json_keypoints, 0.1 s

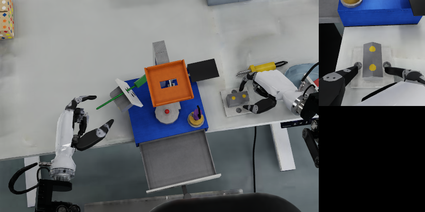R 450 -202 32, -10 73 -67, 99 14 0, 40, tips -15 114 193, -15 180 201, -26 128 150, -48 134 144, -69 139 137. L 401 156 149, 54 -83 10, 84 55 0, 64, tips 57 113 194, 59 198 201, 60 136 146, 80 139 136, 101 145 128. Camera 95 35 1181, 29 -1 -96, -5 -100 0
{"right": {"points": [462.7, -289.6, 112.8, 420.6, -205.7, 32.3, 480.0, -197.5, 32.1], "thumb": [-15.0, 114.5, 192.7], "index": [-15.4, 179.9, 200.9], "middle": [-26.3, 127.7, 149.8], "ring": [-47.8, 134.2, 143.6], "little": [-68.8, 139.5, 137.5]}, "left": {"points": [335.9, 256.3, 136.9, 436.4, 179.3, 148.8, 365.8, 133.2, 148.8], "thumb": [57.2, 113.4, 193.8], "index": [58.7, 197.8, 201.3], "middle": [59.8, 135.5, 146.3], "ring": [79.8, 139.4, 136.4], "little": [100.7, 144.7, 128.5]}}

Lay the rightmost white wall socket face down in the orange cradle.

{"right": {"points": [463.7, -287.7, 112.4, 420.7, -204.2, 31.5, 482.0, -195.6, 31.5], "thumb": [-15.0, 114.7, 192.7], "index": [-15.5, 179.7, 200.9]}, "left": {"points": [335.9, 256.3, 136.9, 438.5, 180.7, 148.7, 363.7, 131.9, 148.8], "thumb": [57.2, 113.7, 193.8]}}
